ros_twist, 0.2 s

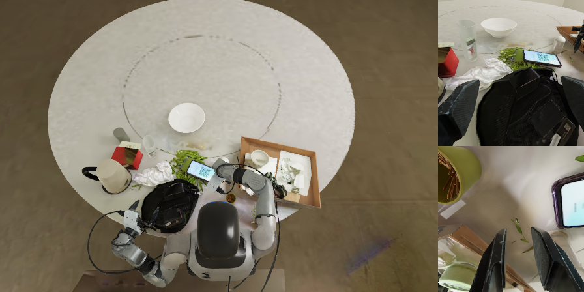R 310 -29 66, 3 -15 -99, 66 74 -9, 23. L 164 289 176, 90 -35 -24, -35 -93 4, 82. Camera -89 9 1140, 48 -1 -88, -1 -100 0

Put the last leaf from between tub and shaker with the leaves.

right_twist: {linear: {x: 0.074, y: -0.040, z: -0.079}, angular: {x: -0.21, y: -0.18, z: 0.51}}
right_gripper: {position: 0.024}
left_twist: {linear: {x: 0.000, y: 0.000, z: 0.000}, angular: {x: 0.00, y: 0.00, z: 0.00}}
left_gripper: {position: 0.082}
